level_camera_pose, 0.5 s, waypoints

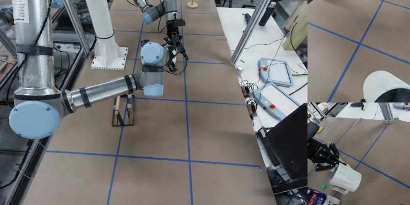R 84 576 678, 29 67 68, 55 47 -69, 87. L 139 694 917, 13 84 -52, -94 -6 -35, 5. Camera 916, 0 82 57, 100 0 0
R521644420529567568555547431087 L535674479513584448406494465005

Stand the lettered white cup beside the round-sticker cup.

R527650384527593525565502424088 L537704475495600500423497436000
